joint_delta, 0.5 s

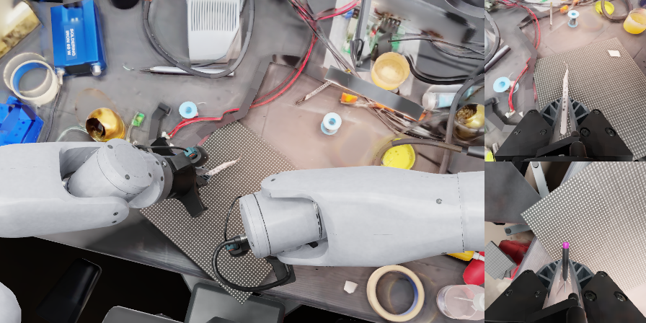R joints -15 -63 -30 -118 20 59 35, 200 -32 57, -1 1 -100, 87 50 -1, 10. L joints 57 -24 -8 -123 -65 33 23, 290 109 58, 37 -36 -86, -70 -71 0, 8. Camera 105 -6 875, 27 6 -96, 24 -97 0

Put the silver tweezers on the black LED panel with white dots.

R497433480558556489449490 L533536529509547443477492
